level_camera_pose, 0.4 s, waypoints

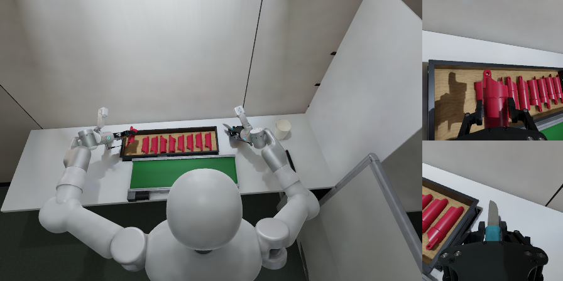R 125 1112 798, -39 64 66, 86 0 50, 23. L -418 1081 740, 42 69 59, 84 -55 4, 38. Camera 1237, 1 84 55, 100 -1 0
R531778450461564566586500550023 L395770435542569559584445504038

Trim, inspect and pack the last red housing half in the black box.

R531778450461564566586500550000 L393787437506577563599485508000
